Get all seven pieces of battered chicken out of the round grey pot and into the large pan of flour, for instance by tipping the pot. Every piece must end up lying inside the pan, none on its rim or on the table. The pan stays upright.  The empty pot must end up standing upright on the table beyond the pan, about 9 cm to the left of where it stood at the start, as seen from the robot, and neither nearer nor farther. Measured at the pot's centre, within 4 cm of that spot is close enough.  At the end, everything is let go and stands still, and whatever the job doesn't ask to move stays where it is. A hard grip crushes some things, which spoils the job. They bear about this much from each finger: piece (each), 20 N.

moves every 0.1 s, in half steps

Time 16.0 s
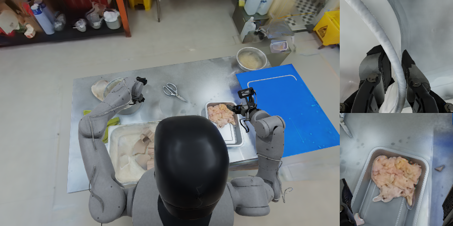C565 R585719372473555579595500532121e610733262 L444760394498598520592509463008e417673314

L495502504
L495502504
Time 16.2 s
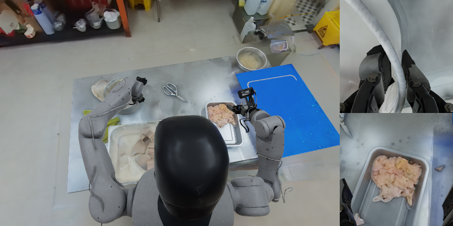C565 R585719372473555579595500532121e610733262 L444760394498598520593509463007e417673314

L495502504
L495502504
L496500501
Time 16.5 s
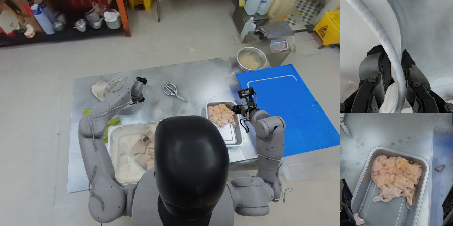C565 R585719372473555579595500532121e610733262 L444760395498598520593510463007e417673314

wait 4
L496500501501500502538
L498500501501502502538
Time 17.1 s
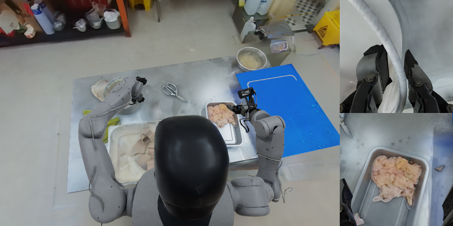C565 R585719372473555579595500532121e610733262 L443760395497598521592511463024e417673314

L502500499500502500530
L502498499500500500510
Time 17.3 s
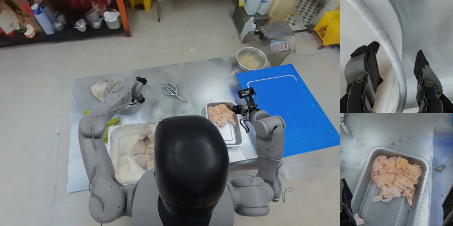C565 R585719372473555579595500532121e610733262 L443760395497598521592511463043e417673314

hold
hold
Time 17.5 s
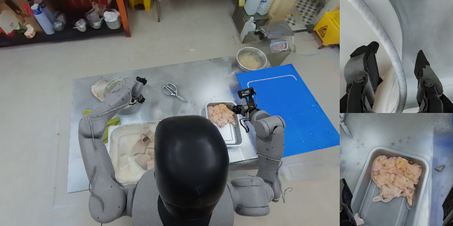C565 R585719372473555579595500532121e610733262 L443760395497598521592511463044e416673314

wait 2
L502492499
L501484497
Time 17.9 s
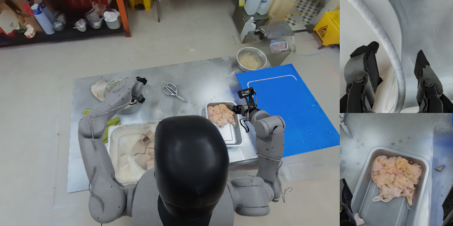C565 R585719372473555579595500532121e610733262 L444760395497598521592511463044e416673314

L502460493
L501442489
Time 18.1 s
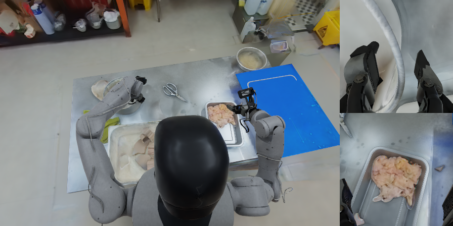C565 R585719372473555579595500532121e610733262 L443757394497598520592511463044e415671314

L504418488
L504408486
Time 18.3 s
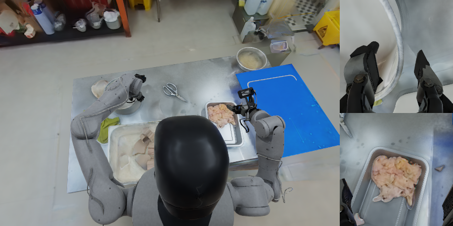C565 R585719372473555579595500532121e610733262 L444750392497598520592511463044e413667312

L504412488
L505426490
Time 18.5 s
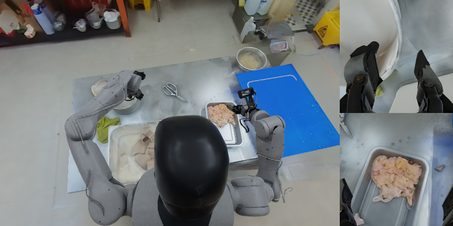C565 R585719372473555579595500532121e610733262 L444739390497598520592511463044e411661311

L504450492
L503468497
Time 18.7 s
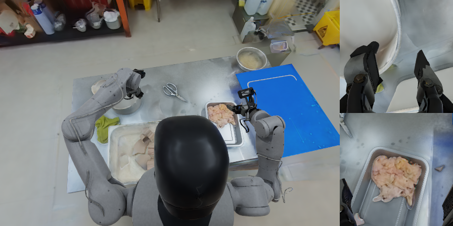C565 R585719372473555579595500532121e610733262 L445734389497598521592511463044e410659310

L499486498
L500496500
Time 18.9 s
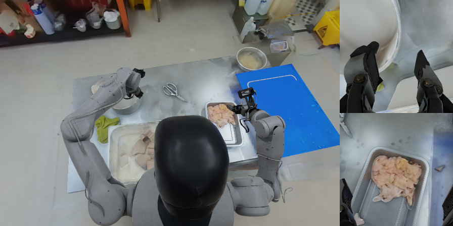C565 R585719372473555579595500532121e610733262 L445733389497598521592511463044e410658309

hold
hold
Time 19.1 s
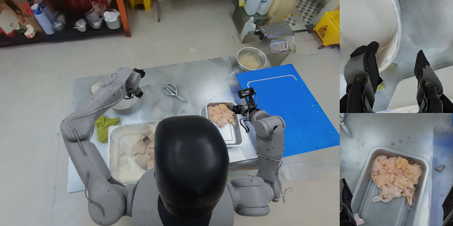C565 R585719372473555579595500532121e610733262 L445733389497598521592511463044e410658309

hold
hold
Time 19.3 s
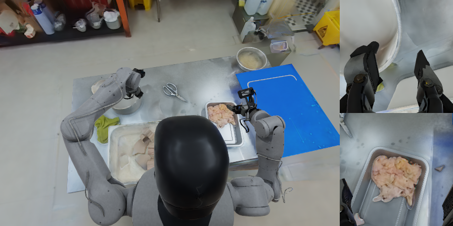C565 R585719372473555579595500532121e610733262 L445733389497598521592511463044e410658309

hold
hold
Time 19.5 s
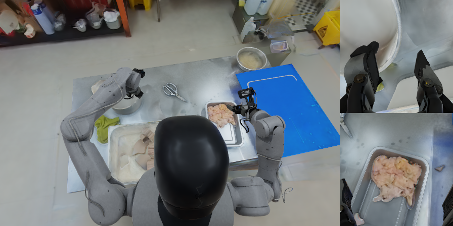C565 R585719372473555579595500532121e610733262 L445733389497598521592511463044e410658309

hold
hold
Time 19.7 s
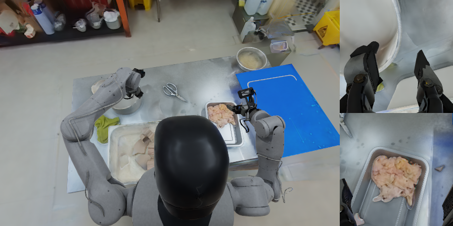C565 R585719372473555579595500532121e610733262 L445733389497598521592511463044e409658309

hold
hold
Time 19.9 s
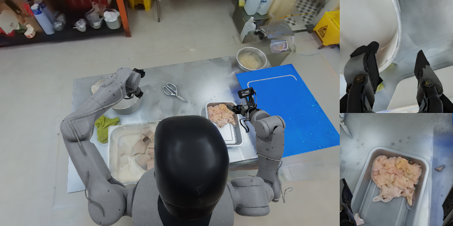C565 R585719372473555579595500532121e610733262 L445733389497598521592511463044e409658309

hold
hold
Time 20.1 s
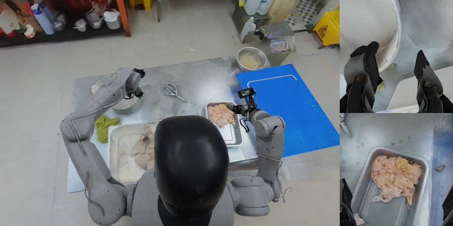C565 R585719372473555579595500532121e610733262 L445733389497598521592511463044e409658309

done
